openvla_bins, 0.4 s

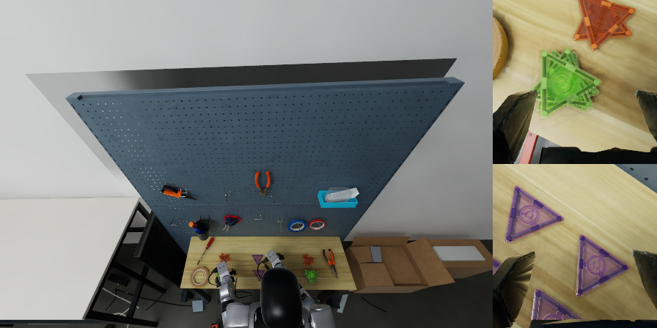R 147 560 1091, -26 7 96, 81 -53 26, 82. L -120 619 1046, -19 23 95, 91 -32 26, 82. Camera 1237, -4 -69 -73

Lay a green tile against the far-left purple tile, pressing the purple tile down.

128 128 128 128 128 128 255 122 136 142 128 127 125 234
